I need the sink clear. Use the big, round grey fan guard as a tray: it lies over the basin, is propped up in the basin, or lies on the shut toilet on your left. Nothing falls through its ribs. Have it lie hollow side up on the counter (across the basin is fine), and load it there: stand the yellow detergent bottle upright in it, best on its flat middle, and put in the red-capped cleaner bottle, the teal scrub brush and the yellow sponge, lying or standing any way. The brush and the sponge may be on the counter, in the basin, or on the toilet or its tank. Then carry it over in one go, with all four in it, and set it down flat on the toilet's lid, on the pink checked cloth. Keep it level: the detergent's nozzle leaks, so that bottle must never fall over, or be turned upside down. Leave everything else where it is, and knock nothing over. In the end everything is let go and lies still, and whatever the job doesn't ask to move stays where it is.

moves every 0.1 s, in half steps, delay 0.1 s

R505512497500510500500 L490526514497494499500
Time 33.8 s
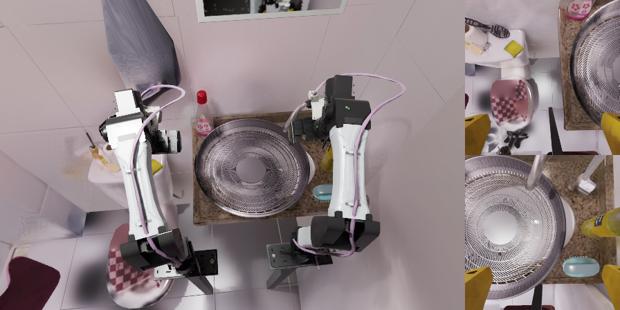C557 R552659372497589546600500507095 L439660362497588548600500505094

R510522493500522500500 L480550525496488498500
R512524492500524500500 L478554529496488498500
R515518493503528501500 L473558539497484499500
R514516496506532498500 L464556544500482500500
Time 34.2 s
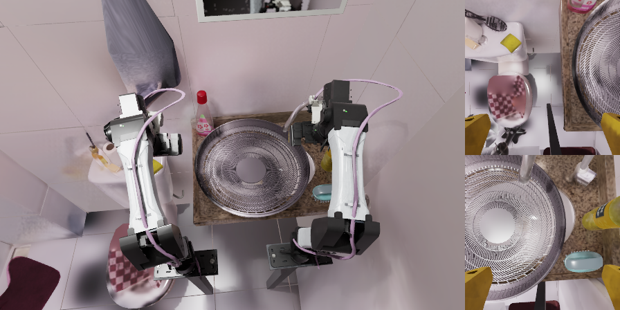C557 R553663371499590543600501502095 L438667364498590544600499507094

R516522495506534498500 L459566548500478500500
R512514497506528498500 L466548539501482502500
R516514499506530498500 L467546541501482502500
R516516499506532498500 L466548543503480501500
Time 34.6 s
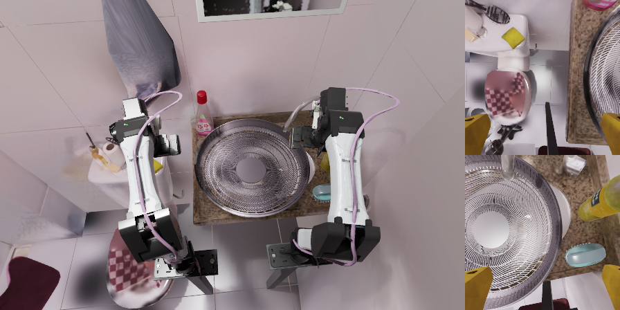C557 R554667369504590542599501488095 L434677369496592540599498514094

R518524495504534500500 L461566547500478500500
R515514497506528498500 L468552535500482500500
R516514499506530498500 L466552536500482500500
R515516497508532497500 L464550540501480502500
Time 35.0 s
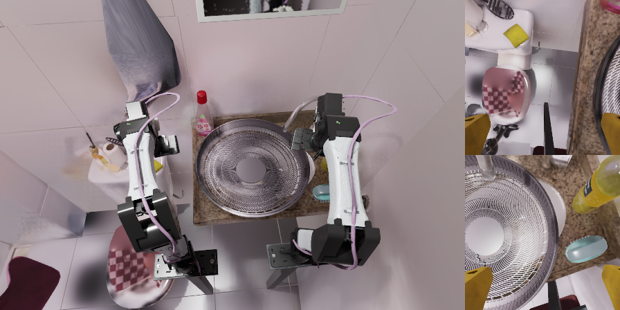C557 R557672368510591541596501473095 L430688375493593537597498522094

R517524494505536497500 L459566543498478501500
R514514496505528497500 L467556533497482499500
R518512498505530497495 L466554532498480501500
R519516497505532497495 L463554536500480500500
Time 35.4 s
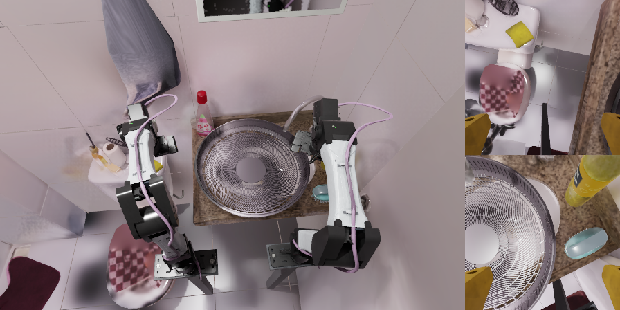C557 R558676367516591538592501461094 L426697380491594534595498530094

R519526493505536497500 L459568540497478499500
R516518495505528497500 L467558531497482499500
R516514495507528496500 L469558530497480499500
R518514495507532496500 L467556533498480501500
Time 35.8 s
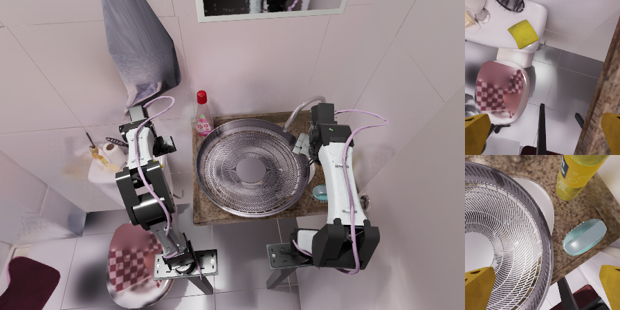C557 R560680366521591535586500448090 L422707385490595531593498537094

R519522493505536497500 L461568539497478499500
R516516495505528497500 L466554532498482501500
R518516495505530497500 L463546536499480503500
R520520494505532497500 L460540545502480503500
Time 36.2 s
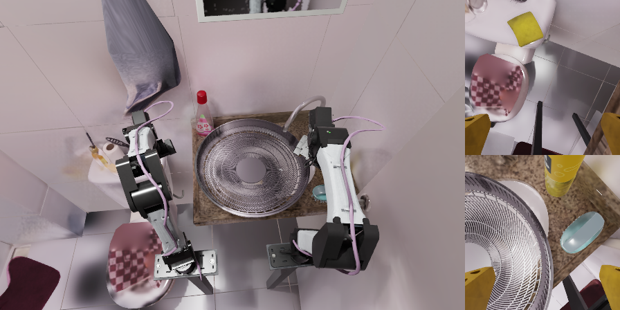C557 R562684365525591532579500438090 L419718388490596526590498543094

R521526491504536495500 L454554551501478502500
R517518494504528495500 L462544537501482502500
R519518493504530495500 L462548534498480501500
R520522494504532495500 L461548539499480503500
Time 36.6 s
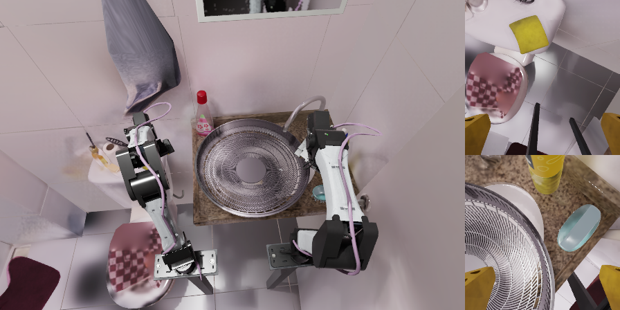C557 R564688363529591528569501427090 L415727394488597523586498551094

R522530490501536494500 L456560550498478501500
R519522493501528494500 L466548532498482501500
R519522493501530494500 L465550527496480500500
R521526491501532494500 L463550531497478502500
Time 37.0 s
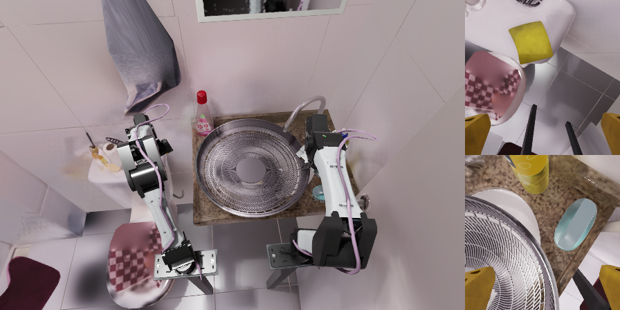C557 R566692362532591525559501419090 L411737399488597520582499557094

R524532489500536496500 L456564543496476500500
R522526490498530494500 L466554524496482500500
R524526489498534494500 L469554518493482500500
R525528486500536493500 L470546517493482500500
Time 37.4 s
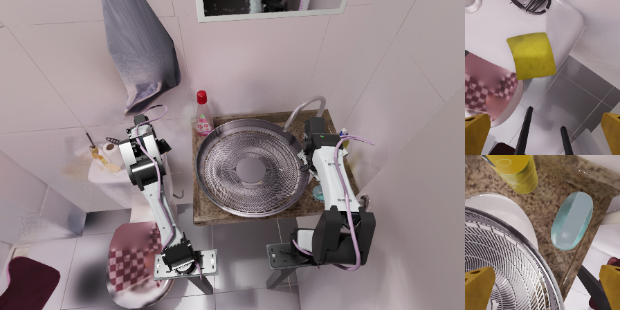C557 R567696361534592520548501412090 L407746405487598517577499564094

R525532484498538494500 L467546526496482500500
R522522486498528494500 L477536508493486500500
R523522488498530494500 L485524491493490500500
R525524486500532493500 L490510488493492500500
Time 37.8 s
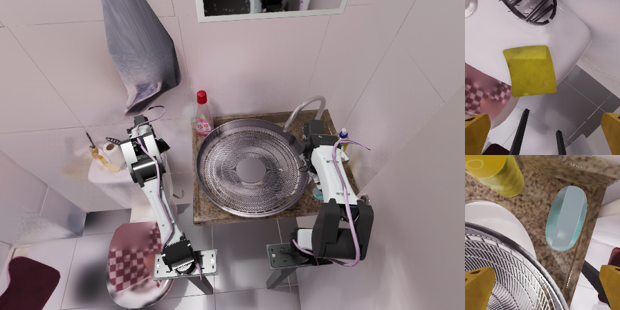C557 R569700360536592514535501406090 L404752410486598516574499568094

R525528484498534494500 L492504491496494500500
R524524485498530494500 L492504491494494502500
R522518486498526494500 L492504491494496502500
R522518486498524494500 L492504491
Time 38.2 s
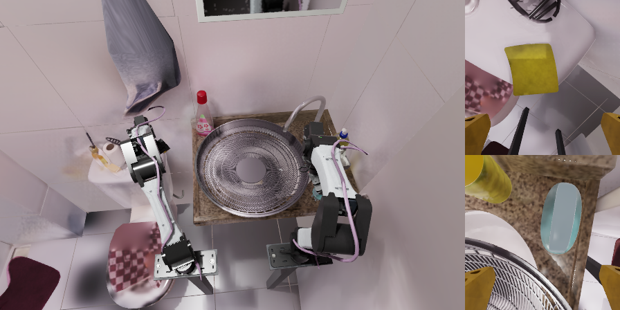C557 R571704359537592510523501403090 L404752409486598515572499569094

R521520484496524493500 L495506492
R521520484496522493500 L497506492
R518518484496520493500 L501504497
R516512485496516493500
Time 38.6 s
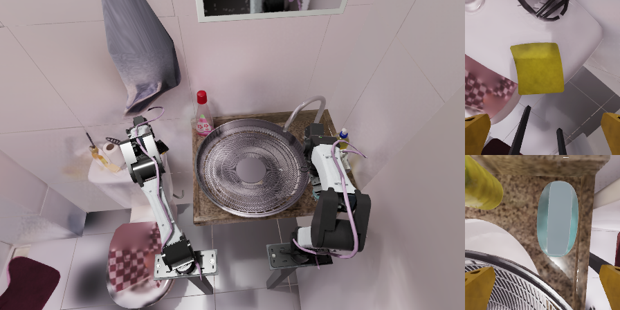C557 R572707358538592506514501401090 L403753408485598513572501570094

R515506486496512493500
R514502489495508492500 L500498504
R513502487495506492500
R513502487495506492500
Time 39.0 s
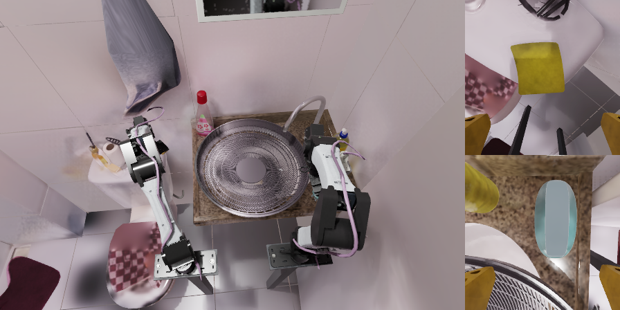C557 R572707358538593505510502401090 L402753408485598513571502570094

R513502487495504492500
R511502488494504494500
R508502490495502496500
R505502492
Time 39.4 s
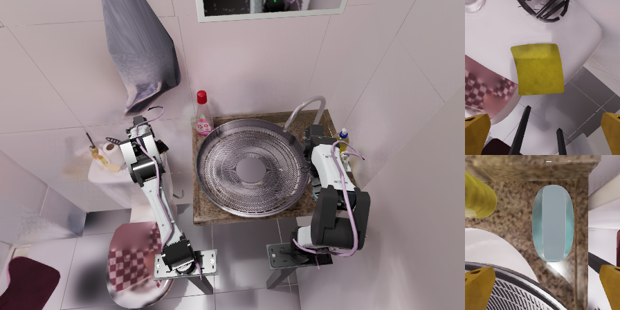C557 R574707358540591504508500400090 L402752408485598513571501570094

R502500496
hold
hold
hold
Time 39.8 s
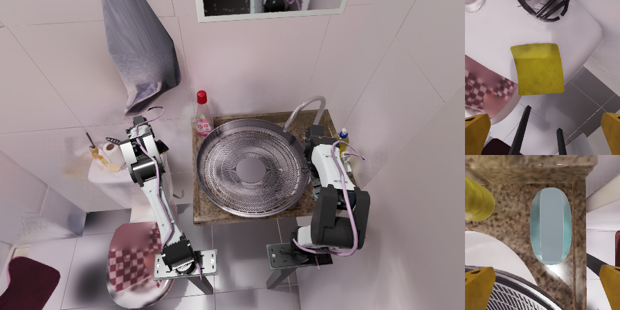C557 R574708357541591503508499400090 L402753408485598513571501570094

R509516496500500500494 L489524505500494500500
R518532495500500500494 L478546510500490500500
R530552495500500500490 L470568512502488499500
R535558503504498500493 L463578512503486501500
R532552513507496500500 L461566513504486502500
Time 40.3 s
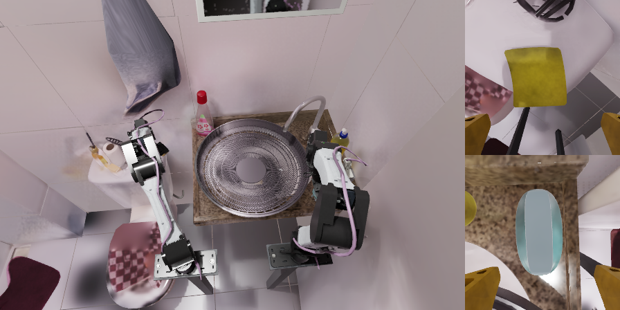C557 R578714353541591498505496400080 L401761409486598511569502572094

R532554520507494500500 L467556519505490504500
R533560526510494501500 L473552520507494503500
R532562527510494501500 L480532517507496503500
R527556528510492501500 L485514510504496502500
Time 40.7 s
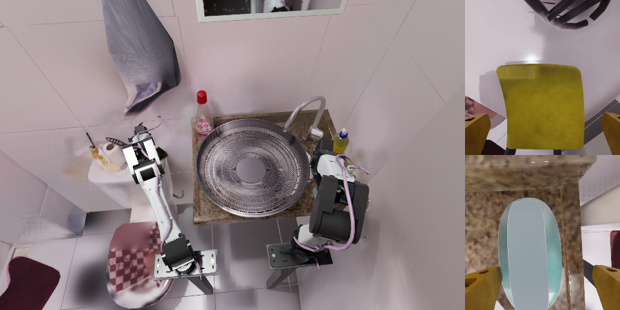C557 R583724351541591496503494400078 L397772411485598510567502575094

R514532533513492501494 L488498508504496502494
R504524524507492503494 L487490509505498504494
R493522512502492506487 L489494505504498502487
R491520504500494507487 L491496504504498502487
